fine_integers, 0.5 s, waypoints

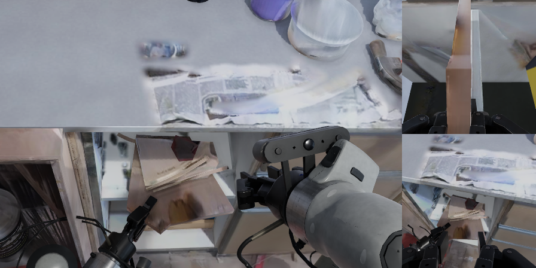R 80 -202 56, 65 14 -74, 21 -98 0, 43. L 233 -49 -391, 82 -58 0, 0 1 -100, 23. Camera -250 -2 696, 53 -15 -83, -8 -99 13
7979,-20230,5623,-28460,-3034,-10945,4263,23306,-4935,-39053,-8489,16492,-16404,2296

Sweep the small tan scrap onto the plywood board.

7981,-20247,5638,-28460,-3043,-10957,4239,23618,-4444,-39087,-8620,16378,-16370,25
